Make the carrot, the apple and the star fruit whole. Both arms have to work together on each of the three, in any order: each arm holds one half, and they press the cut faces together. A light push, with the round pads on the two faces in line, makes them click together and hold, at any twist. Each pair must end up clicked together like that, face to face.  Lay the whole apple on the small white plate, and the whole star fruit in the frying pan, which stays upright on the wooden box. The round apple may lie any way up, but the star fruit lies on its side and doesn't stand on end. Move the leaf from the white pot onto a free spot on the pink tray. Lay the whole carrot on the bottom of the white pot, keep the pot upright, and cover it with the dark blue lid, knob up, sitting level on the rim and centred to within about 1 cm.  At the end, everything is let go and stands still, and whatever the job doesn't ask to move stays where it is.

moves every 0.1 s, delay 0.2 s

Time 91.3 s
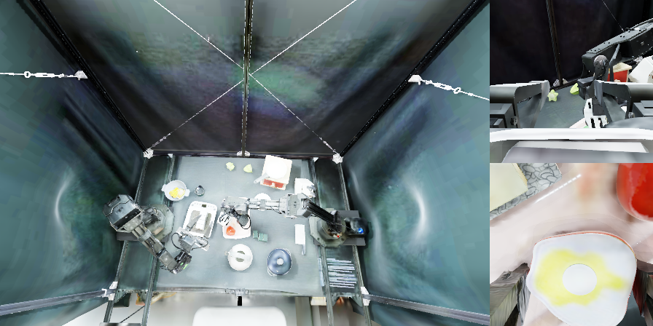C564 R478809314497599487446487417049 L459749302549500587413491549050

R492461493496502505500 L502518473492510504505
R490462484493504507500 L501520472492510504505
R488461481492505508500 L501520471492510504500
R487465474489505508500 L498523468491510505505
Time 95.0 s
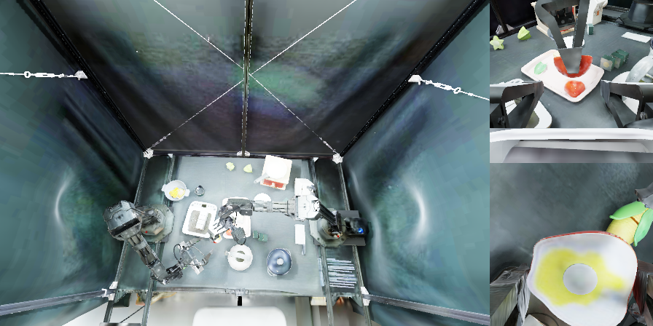C564 R466777283469579447441441445049 L461773278571533562435497576063

hold
L507501506502501502500
L514501511505502503500
L515501514506502503500
L512503512504502502500
L510504508
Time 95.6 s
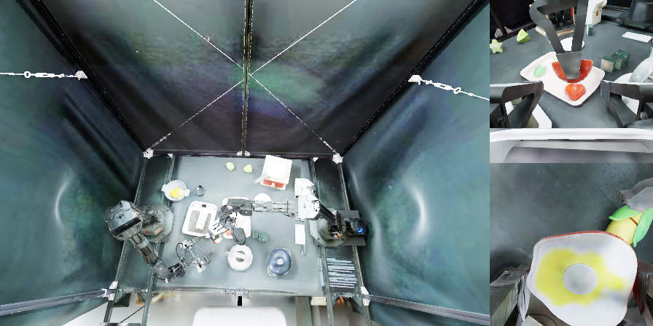C564 R466777283469579447441441445049 L463773280571533563436493576063

L508504507
L507504506
L504502504
L504502504
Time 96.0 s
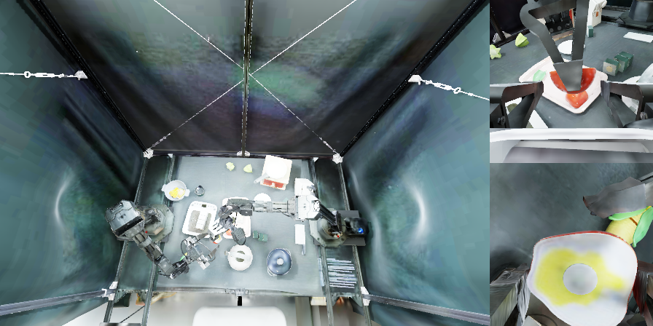C564 R466777283469579447441441446049 L467775283571532562437491577063

L505502504
L505503506
L504503504
L502502503
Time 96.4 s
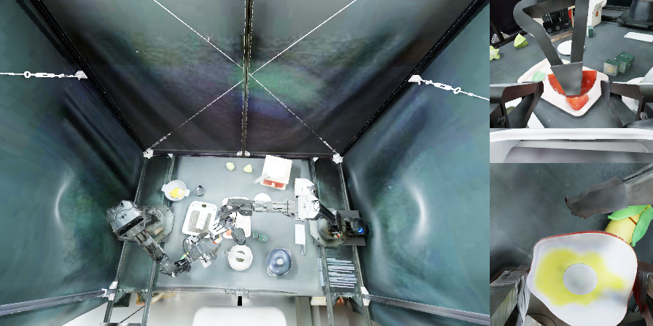C564 R465776283469579447441441446049 L469775285572532562437491577063

hold
hold
hold
hold
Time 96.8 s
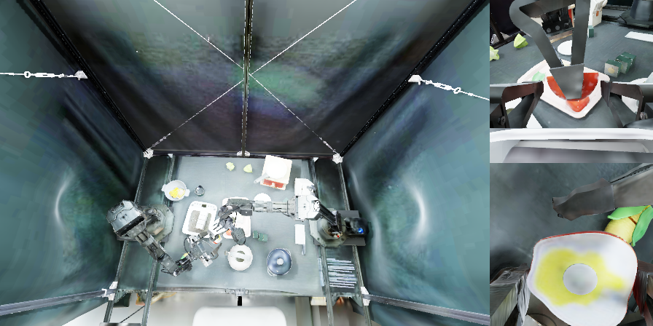C564 R465776283469579447441440446049 L469776285572532562437490577063

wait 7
L499498498
L498496496
L498497497500500500494
L499497496499500500494
L499497495499501500488
L500497495499501500488
L500496496499501500488
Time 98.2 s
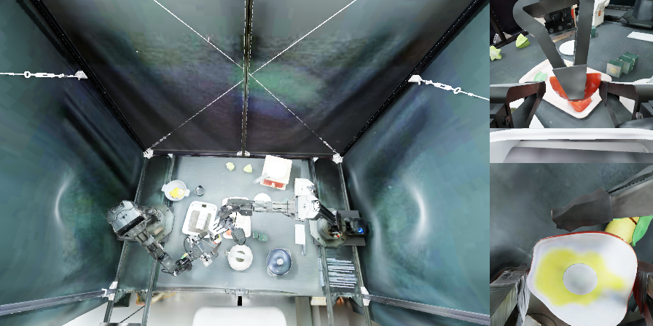C564 R465776283469579447441440446049 L469776286571532563436490576058

R502501498 L500497497500501500488
R502501497 L500496497500500500488
R502500497 L500496496499501500488
R502500497 L500496496499500500494
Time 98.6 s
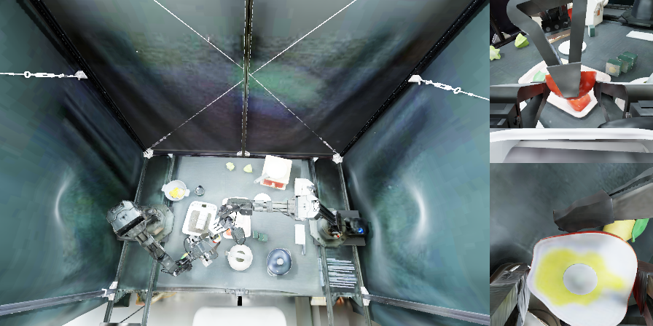C564 R465776283468579447441440446049 L469776286571532563437490577047

R501500498 L500496496499500500494
R502500497 L500496497499500500494
R501499498 L500496497499501500504
R501500498 L499497497
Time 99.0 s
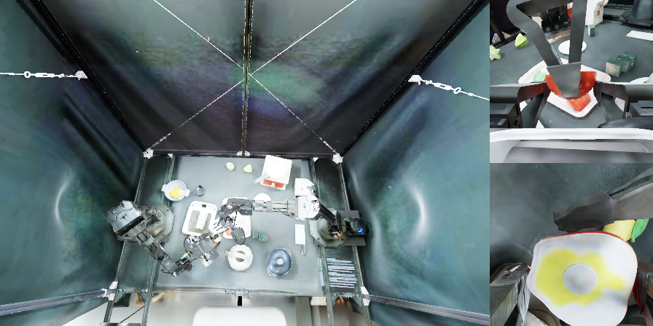C564 R465776283468579447441440446049 L469776286571532563437490577047

R501500498 L500497496
R502501498 L499496497
R502500497 L500497497
R502501498 L500496497
R501500498 L499496497
R501500498 L500496497
R501500498 L500497497
R502501499 L500496497
R501501499 L500497497
R501500498 L500496497
R502500497 L499497497
R501500498500499500514 L500496497
R501500498500499500513 L500495497
R501501499500500499509 L500497498
L500497497
R500500503 L500496497
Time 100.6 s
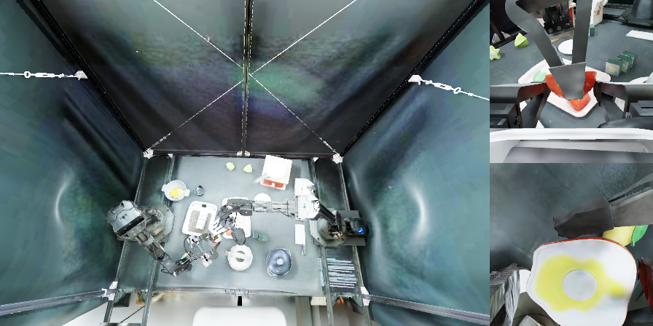C564 R465776282469579447441441446061 L469776285571533562437490577047

R499499502 L500496497
R503488511 L500496497
R508476519 L500496497
R508471521 L499497497
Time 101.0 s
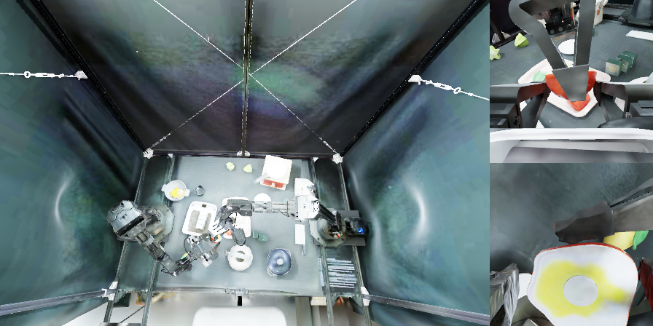C564 R466777282470579447440441445062 L469776285571533562437490577047

R509471527499507498500 L500498497
R512479528498513493500 L500498497
R512491526498515490500 L486494493
R511497522497516489500 L472492489
